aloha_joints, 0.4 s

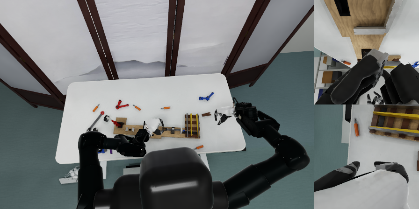R joints 96 -64 -31 84 -65 28 4, 381 -358 146, -37 33 -87, 93 10 -35, 25, tips -18 140 185, -14 181 189, -25 143 149, -46 148 144, -68 151 138. L joints -75 8 16 -91 59 35 44, 392 -50 71, -6 -76 -65, 99 -10 2, 25, tips 44 119 189, 45 184 194, 49 130 149, 69 135 140, 89 138 130. Camera -7 12 1143, 47 -3 -88, -7 -100 0
[-1.313, 0.133, 0.284, -1.584, 1.036, 0.609, 0.767, 0.26, 0.044, 0.119, 0.189, 0.045, 0.184, 0.194, 0.049, 0.130, 0.149, 0.069, 0.135, 0.140, 0.089, 0.138, 0.130, 1.680, -1.122, -0.540, 1.463, -1.127, 0.496, 0.072, 0.27, -0.018, 0.140, 0.185, -0.014, 0.181, 0.189, -0.025, 0.143, 0.149, -0.046, 0.148, 0.144, -0.068, 0.151, 0.138]

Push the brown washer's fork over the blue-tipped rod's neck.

[-1.324, 0.170, 0.284, -1.617, 1.041, 0.612, 0.764, 0.32, 0.044, 0.120, 0.189, 0.045, 0.183, 0.194, 0.049, 0.130, 0.149, 0.069, 0.135, 0.140, 0.089, 0.138, 0.130, 1.648, -0.959, -0.526, 1.501, -1.132, 0.344, -0.152, 0.35, -0.018, 0.141, 0.185, -0.014, 0.180, 0.189, -0.025, 0.143, 0.149, -0.046, 0.148, 0.144, -0.068, 0.151, 0.138]
